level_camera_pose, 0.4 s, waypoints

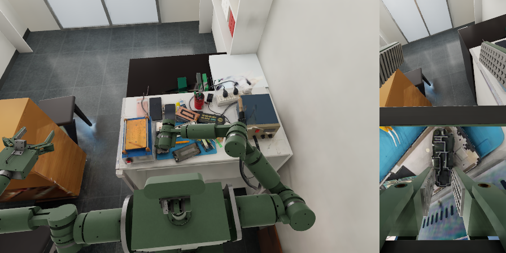R -186 1088 553, -25 95 18, -57 1 -82, 21. L -583 682 411, -10 35 93, 96 29 -1, 85. Camera 1125, -1 85 53, 100 1 0
R453772388475595518443501418021 L354670353490535593596529499085

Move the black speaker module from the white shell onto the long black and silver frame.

R454773388475595519443501418034
